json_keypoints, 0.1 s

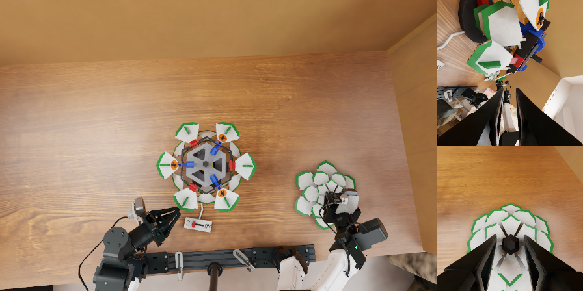R 209 -428 93, 71 -8 -70, -10 -99 0, 42. L 190 90 232, 50 -80 -34, 58 2 81, 19. Camera 271 -28 1115, 12 -2 -99, -4 -100 1
{"right": {"points": [123.8, -419.0, 176.9, 212.5, -397.4, 93.1, 206.1, -459.1, 93.3]}, "left": {"points": [130.5, 185.8, 273.4, 201.8, 90.5, 248.3, 179.1, 89.9, 216.5]}}

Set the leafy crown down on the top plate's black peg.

{"right": {"points": [124.2, -419.1, 175.2, 212.6, -397.7, 91.0, 206.0, -458.9, 91.0]}, "left": {"points": [130.3, 185.7, 273.5, 201.8, 90.5, 248.6, 179.0, 89.9, 216.6]}}
